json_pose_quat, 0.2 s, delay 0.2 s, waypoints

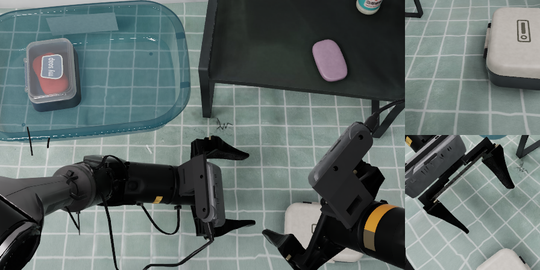R 163 -118 241, 42 47 -77, 74 -68 -1, 99. L 232 -62 84, 5 -89 -46, -100 -3 -6, 99. Camera -5 9 890, 38 -1 -93, -4 -100 0
{"right": {"position": [0.163, -0.118, 0.241], "rotation": [0.138, -0.863, -0.379, -0.306], "gripper": 0.099}, "left": {"position": [0.232, -0.062, 0.084], "rotation": [0.345, 0.600, -0.606, 0.391], "gripper": 0.099}}

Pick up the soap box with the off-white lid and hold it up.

{"right": {"position": [0.162, -0.118, 0.241], "rotation": [0.139, -0.863, -0.377, -0.306], "gripper": 0.100}, "left": {"position": [0.203, -0.078, 0.072], "rotation": [0.387, 0.574, -0.626, 0.358], "gripper": 0.100}}
